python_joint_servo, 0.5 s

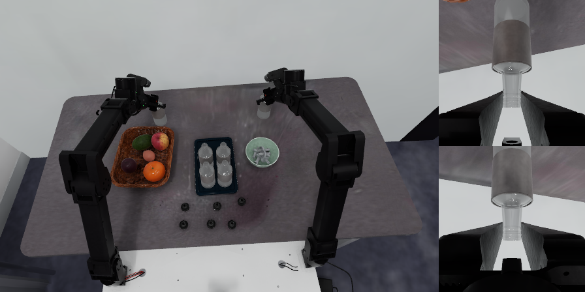R joints 1 117 96 -17 -12 -12, 579 -254 171, 74 25 -63, -33 95 0, 22. L joints -6 126 109 -23 12 11, 598 192 161, 70 -31 -64, 41 91 0, 22. Camera -93 -15 920, 51 -3 -86, -9 -100 -1
right.servo_j([0.020, 2.034, 1.681, -0.303, -0.204, -0.206])
right.gripper.move(0.022)
left.servo_j([-0.102, 2.194, 1.896, -0.404, 0.212, 0.188])
left.gripper.move(0.022)

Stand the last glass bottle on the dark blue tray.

right.servo_j([0.129, 1.906, 1.520, -0.285, -0.269, -0.270])
right.gripper.move(0.000)
left.servo_j([-0.216, 2.181, 1.927, -0.432, 0.284, 0.243])
left.gripper.move(0.000)
